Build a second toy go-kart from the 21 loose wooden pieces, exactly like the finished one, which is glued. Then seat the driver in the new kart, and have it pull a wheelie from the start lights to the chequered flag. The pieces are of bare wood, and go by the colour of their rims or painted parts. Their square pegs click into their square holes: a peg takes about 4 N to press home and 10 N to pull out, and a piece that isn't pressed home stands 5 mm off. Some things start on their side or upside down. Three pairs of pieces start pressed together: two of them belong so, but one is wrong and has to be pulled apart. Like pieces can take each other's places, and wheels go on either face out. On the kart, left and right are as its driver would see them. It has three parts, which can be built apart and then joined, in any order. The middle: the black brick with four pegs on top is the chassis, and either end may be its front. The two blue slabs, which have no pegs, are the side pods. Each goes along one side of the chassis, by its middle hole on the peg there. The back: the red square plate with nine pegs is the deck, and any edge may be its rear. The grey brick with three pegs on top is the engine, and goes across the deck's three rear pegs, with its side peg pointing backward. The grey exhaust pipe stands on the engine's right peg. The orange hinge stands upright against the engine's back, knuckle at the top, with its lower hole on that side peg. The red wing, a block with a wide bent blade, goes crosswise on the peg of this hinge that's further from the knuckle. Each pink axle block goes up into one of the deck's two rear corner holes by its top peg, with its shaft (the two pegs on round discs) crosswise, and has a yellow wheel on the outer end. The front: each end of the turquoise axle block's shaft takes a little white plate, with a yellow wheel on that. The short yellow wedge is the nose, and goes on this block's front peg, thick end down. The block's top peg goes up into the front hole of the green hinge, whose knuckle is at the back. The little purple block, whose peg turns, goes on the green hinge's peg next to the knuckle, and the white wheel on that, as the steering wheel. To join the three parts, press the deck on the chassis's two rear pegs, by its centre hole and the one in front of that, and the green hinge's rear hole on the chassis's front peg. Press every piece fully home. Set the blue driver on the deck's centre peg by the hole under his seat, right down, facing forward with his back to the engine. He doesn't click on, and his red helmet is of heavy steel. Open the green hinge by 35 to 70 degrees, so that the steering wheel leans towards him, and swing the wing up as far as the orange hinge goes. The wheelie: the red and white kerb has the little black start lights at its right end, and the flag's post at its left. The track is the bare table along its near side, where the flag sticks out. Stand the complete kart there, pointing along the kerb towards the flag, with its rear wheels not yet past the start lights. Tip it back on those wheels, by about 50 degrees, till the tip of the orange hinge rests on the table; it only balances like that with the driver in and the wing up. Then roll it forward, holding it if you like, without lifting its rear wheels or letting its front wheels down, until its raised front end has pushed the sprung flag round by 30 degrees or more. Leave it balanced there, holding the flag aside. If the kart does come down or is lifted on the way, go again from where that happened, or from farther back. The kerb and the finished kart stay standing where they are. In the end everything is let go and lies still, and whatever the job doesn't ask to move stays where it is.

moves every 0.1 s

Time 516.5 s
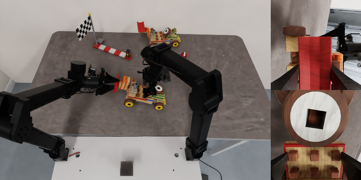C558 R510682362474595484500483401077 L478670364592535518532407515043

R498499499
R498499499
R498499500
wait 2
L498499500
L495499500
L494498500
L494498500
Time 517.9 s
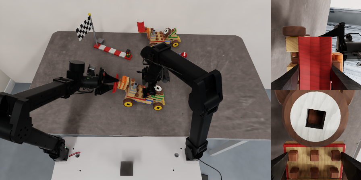C558 R509681362473595483501483401077 L477669364592535518532407515043

R502501501 L498500500
R502501501
R502501500
R502501500
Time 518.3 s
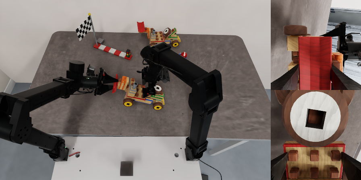C558 R509681362472595484501483401077 L477669364592535518533407516043

R502501500
R502501500
hold
hold
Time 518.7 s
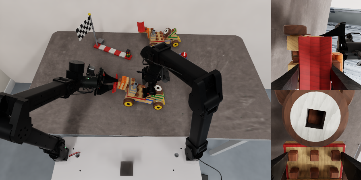C558 R509681362473595484501484401077 L477669364592535518532407515043

hold
L501500500500501500490
L502500501
L502501500
L502502500499501501490
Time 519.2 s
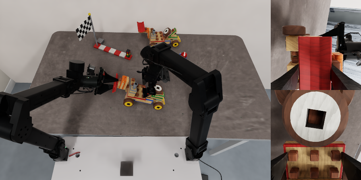C558 R509681362473595484501484401077 L477669364592535517532407515043

L503502500
L503503499
L503503499499501500490
L503503501
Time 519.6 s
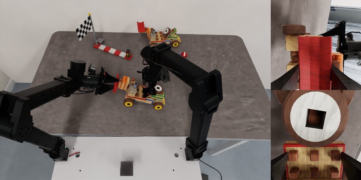C558 R509681362473595484501484401077 L478669364592535516533407515043

L503502501
hold
hold
hold
hold
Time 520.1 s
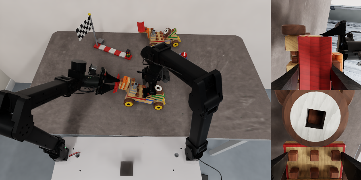C558 R509681362474595484501484401077 L479669364592535515533407515043

R497499500 L502501498501497500490
R495498500501500502490 L504501495502493500490
R488495501501499506490 L506501493501496500490
R482492503502499509490 L507501493499500499490
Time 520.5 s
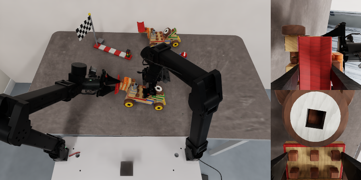C558 R510682362474595483501483401077 L480670363591535521532407515043

R477490503502499512490 L508501492498503499490
R473488502502498514490 L510501490498504499490
R475489502502498513490 L509501490498505499490
R475489502501498512490 L509501490498505498490
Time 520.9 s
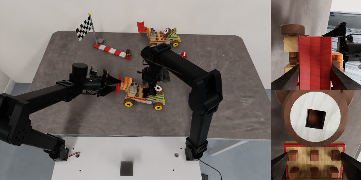C558 R509682362473595484501483401077 L480670363591535522532407515043

R481491501501499509490 L506500493499503499490
R486493500501499507490 L504500494
R489494500501500505490 L502500496500502499490
R492495500500500504490 L502499497500501500490
R492496500500500503490 L502499497
R495497499 L500500498
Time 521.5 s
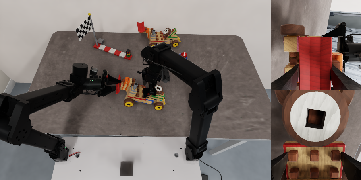C558 R509682362474595484501483401077 L481670363591535522532407515043

R498498499500500501490 L499499500500500500490
R501499499500500499490 L498499501
R503500499500501498490 L497499501501499500490
R503500500 L497499501
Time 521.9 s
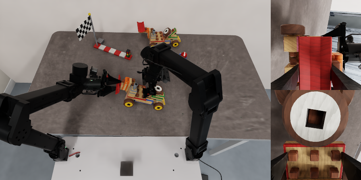C558 R509682362473595483501483401077 L480670363591535522532407516043

R503500500 L498499502
R503500500 L498499502
R503500500 L498499502
R503500500 L498499502
R503500500 L498499502
R503500500 L498499502
R503500500 L499499502
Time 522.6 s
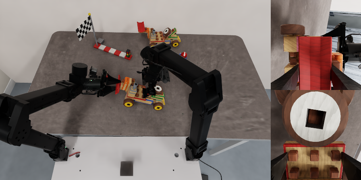C558 R509682362473595484501483401077 L480670363591535522532407515043

R503500500
R503500500
R503500500
R503501500
R502501500
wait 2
L500500500500500500514
L500500500500500500514
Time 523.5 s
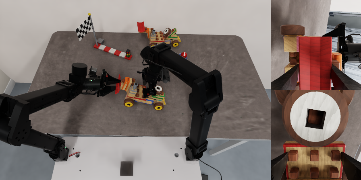C558 R509682362474595484500483401077 L480670363591535522532406515045

L500500500500500500511
R493498500500499504490 L502502496
R490498500500499505490 L502502496
R491498500500499504490 L502502496
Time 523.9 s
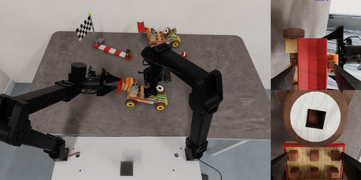C558 R511682362476596484499483401077 L479669364591535524532406514056

R495499500 L501502497
R497496500 L491498496
R498493501 L481495495
R498493500501500500490 L472495500503498504500
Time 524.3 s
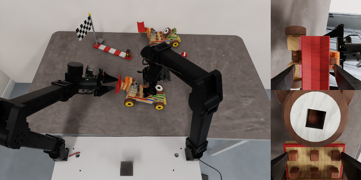C558 R510681362475596484500484401077 L475668363591535524532406514056

R498496498501500498490 L467498504507496509500
R497500497501500496490 L466502507510495513500
R498501498502500495490 L467505509512494515500
R498504499502500493490 L467507509512494517500
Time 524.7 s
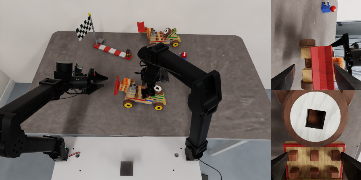C558 R508681361479597485500485401077 L462668366583545534546411506056

R498505500503501492490 L466506508512494518500
R498506499503501492490 L466506506511495519500
R499506499504501492490 L465506504509496520500
R499508500505501491490 L465506501508498521500
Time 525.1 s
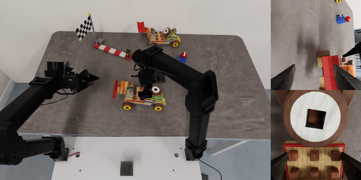C558 R507683359487598488499488401077 L449669368568557546565424498056

R499508500505501491490 L465506498507499522500
R499509499505501491490 L464506495506499522500
R499509500506501491490 L464506493505500522500
R500511501506501491490 L464505490503501522500
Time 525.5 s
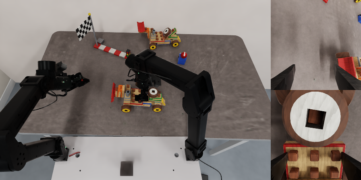C558 R504686358496600493499493400077 L436670366550570551583445493056

R500511501506501492490 L464505488502502522500
R501513502505501493490 L465504485501503522500
R502514503505501494490 L465503483500503522500
R504513504504501496490 L466502480498504522500
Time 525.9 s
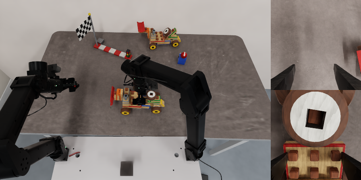C558 R503691357501600496498496400077 L423671361531580551595470489056

R505511505503501497490 L470502480497505520500
R504507505503501497490 L479502484497504514500
R504505505503501497490 L484501486497503511500
R505504504503501497490 L485500487497502509500
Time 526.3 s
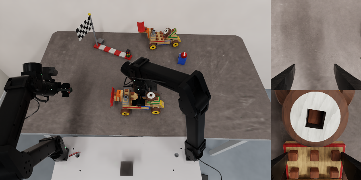C558 R503694357501600497498497400077 L416671355519586547598486485056

R505505504502500497490 L486499488498502509500
R505504504502500497490 L489500490498502507500
R505503504502500497490 L491500492498501505500
R505503504502500497490 L493499493498501505500
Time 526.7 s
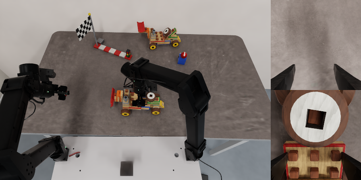C558 R503695357501600497498497400077 L412671352513589545598494482056

R505503504502500498490 L493499493498501505500
R505503504503500498490 L493499493498501504500
R504503504502500498490 L493500493498501504500
R503502504502500498490 L494500493499500504500
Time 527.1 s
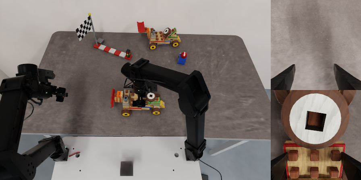C558 R504695357501600497498497400077 L410670350509590543598499480056

R504502504502500498490 L496500495
R503502504502500498490 L498500497
R503502503502500498490 L499501498
R504502503502500498490
R504502503502500498490
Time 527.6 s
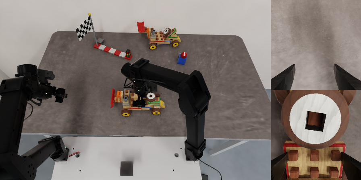C558 R504695357501600497498497400077 L409670349508590543598501480056

R504502503
R504502503
R503501503
R503501503
